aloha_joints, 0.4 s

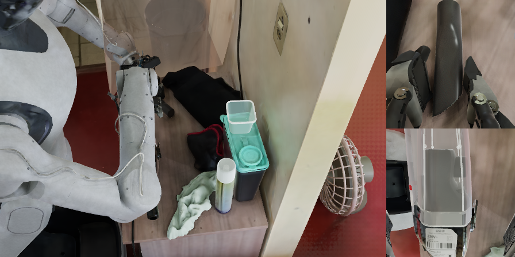R joints -28 -84 7 -95 -35 -3 74, 269 159 163, -1 40 -92, 100 0 -1, 120. L joints 72 -40 -38 -49 83 -36 58, 330 327 27, 46 -81 -36, -87 -50 0, 31. Camera 286 -775 1257, 10 61 -79, 99 -15 0
[1.251, -0.692, -0.663, -0.852, 1.440, -0.620, 1.018, 0.26, -0.481, -1.474, 0.125, -1.656, -0.618, -0.060, 1.299, 0.99]

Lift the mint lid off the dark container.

[1.282, -0.647, -0.679, -0.925, 1.405, -0.622, 0.976, 0.43, -0.389, -1.348, 0.149, -1.727, -0.543, -0.116, 1.291, 1.00]
